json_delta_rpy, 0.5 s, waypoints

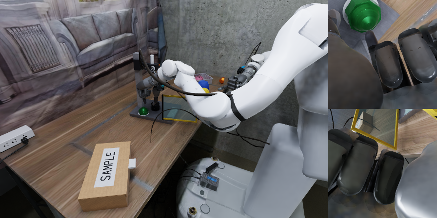R 273 -127 138, 91 33 -25, 34 -94 0, 78, tips -54 -117 236, -53 -212 236, -13 -141 136, 7 -140 130, 21 -146 122. L 587 141 96, -3 19 -98, 99 12 0, 39, tips -63 146 220, -62 194 220, -25 149 130, -6 151 126, 10 156 118. Camera 98 807 546, 44 -74 -51, -86 -51 0

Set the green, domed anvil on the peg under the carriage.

{"right": {"position": {"x": 1.2, "y": -0.8, "z": -0.7}, "rotation": {"roll": -0.2, "pitch": -0.1, "yaw": -0.1}, "grip": 0.85, "thumb": {"thumb_x": 0.2, "thumb_y": -0.4, "thumb_z": 0.1}, "index": {"index_x": 0.2, "index_y": 0.5, "index_z": 0.1}}, "left": {"position": {"x": 8.3, "y": 12.9, "z": -2.1}, "rotation": {"roll": -0.3, "pitch": 0.8, "yaw": 3.6}, "grip": 0.44, "thumb": {"thumb_x": 0.1, "thumb_y": 0.1, "thumb_z": 0.0}, "index": {"index_x": 0.1, "index_y": -0.2, "index_z": 0.0}}}
